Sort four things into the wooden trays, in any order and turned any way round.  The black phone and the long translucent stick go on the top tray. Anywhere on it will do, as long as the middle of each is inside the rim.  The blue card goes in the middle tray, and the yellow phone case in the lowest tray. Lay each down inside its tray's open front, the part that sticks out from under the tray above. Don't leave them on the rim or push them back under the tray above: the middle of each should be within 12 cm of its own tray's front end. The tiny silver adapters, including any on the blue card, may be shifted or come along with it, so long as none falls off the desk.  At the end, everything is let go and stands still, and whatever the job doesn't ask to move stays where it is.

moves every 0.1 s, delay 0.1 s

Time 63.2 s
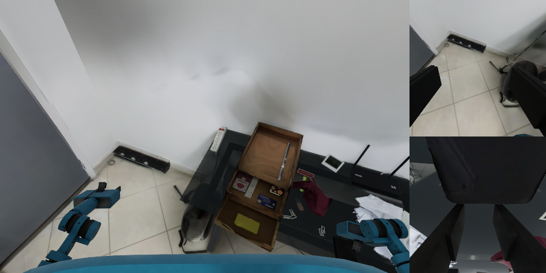C545 R653734323509597524406500534031e630652231 L388705367496565576600502504072e388659234 E500545

R499487498500500499500
R499488497501499498500
R498491495501498498500
R494486483502494493506
R490480473503491488506
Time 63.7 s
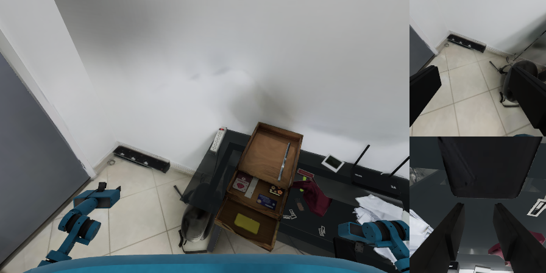C545 R652728321512596526405504531032e629652226 L388705367496565576600502504072e388659234 E500545

R487478469503490487507
R487479468503489487506
R487479468503490488507
R488479468503490488505
R488479468503489487507
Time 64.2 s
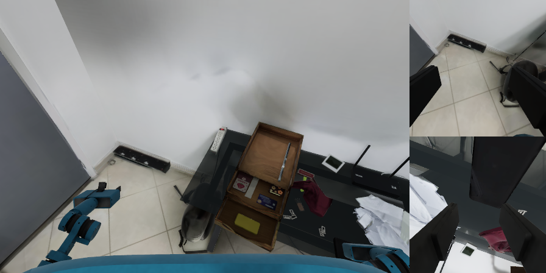C545 R646715305530588537405527514045e626647202 L388705367496565576600502504072e388659234 E500545

R487480468503490488506
R487480467503490488506
R488480468502490488505
R491487476501493492500
R495492484501496495500
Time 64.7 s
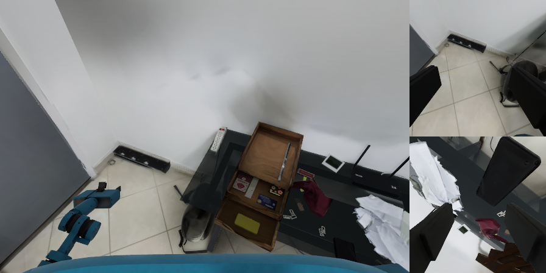C545 R640703288541577549413549497056e621637179 L388705367496565576600502503072e388659234 E500545

R498496492500498497500
R499500497
hold
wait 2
R499503499e500500501
R497511496498500498500e502502503
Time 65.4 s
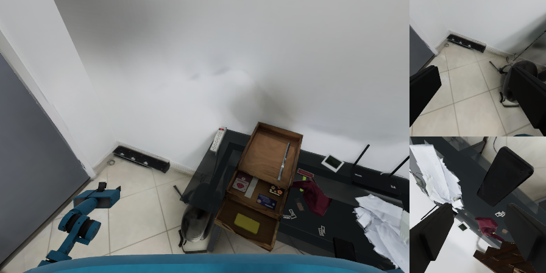C545 R639702287542575550414551496056e620635176 L388705367496565576600502504072e388659234 E500545

R496521492496499495500e505504507
R494529489494498492500e507504510
R495533486493497489500e509506514
R496534485494494487500e511505515
R499532484496492484500e513505516
